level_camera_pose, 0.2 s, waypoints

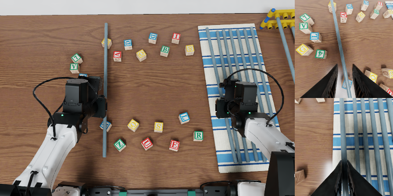R 276 873 314, -6 83 55, 100 2 8, 12. L -164 817 303, 20 80 57, 98 -14 -15, 31. Camera 925, 0 94 35, 100 0 0
R569718328494583555600502508012 L459704326520580557598486485031

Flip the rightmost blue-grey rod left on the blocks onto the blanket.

R571721328497584555600500505000 L458707324512581557599487497031
